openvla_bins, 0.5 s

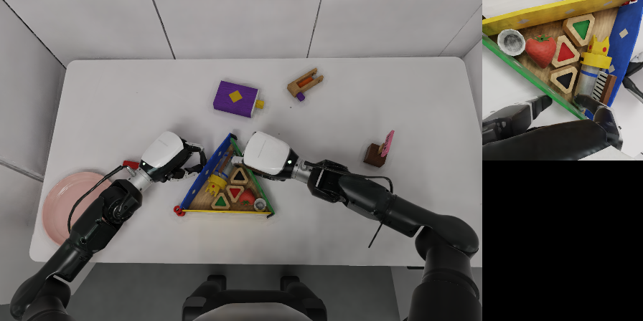R 15 20 834, -30 20 93, -91 -35 -21, 30, tips -12 127 171, -9 180 168, -14 119 104, -35 126 109, -55 129 107. L -98 11 847, 64 27 72, 49 -87 -10, 0, tips 2 140 169, -1 161 165, 10 120 106, 31 124 110, 49 127 105. Camera 849, -3 -32 -95

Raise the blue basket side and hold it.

128 128 128 128 128 128 73 128 128 128 128 128 128 128 128 128 128 128 128 128 128 128 135 131 125 127 124 126 0 128 128 128 128 128 128 128 128 128 128 128 128 128 128 128
